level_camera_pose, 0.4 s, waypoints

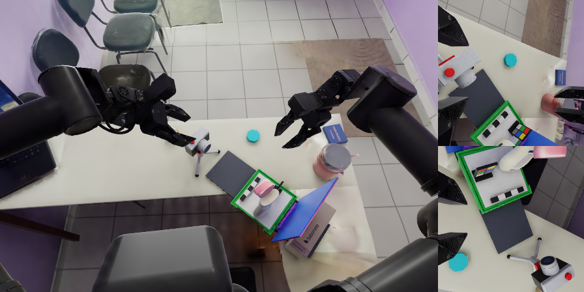R 197 712 379, -42 90 -14, -45 -7 89, 39. L -88 679 394, 62 77 16, 24 0 -97, 71. Camera 919, 0 89 45, 100 0 0
R549678345458590486455493589039 L478670349562577516524500403071

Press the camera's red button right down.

R549678345458590486455493589040 L479670348562577516524500403072
